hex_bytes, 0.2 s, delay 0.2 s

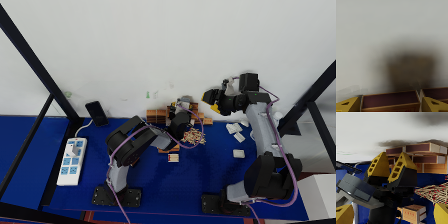R 189 631 478, -62 63 46, 70 71 -3, 67. L 87 733 542, 16 14 98, 99 2 -17, 49. Camera 881, 2 83 56, 100 -3 0

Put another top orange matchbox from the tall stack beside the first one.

8008008008008008004B084F7C86CA80C6777D2813
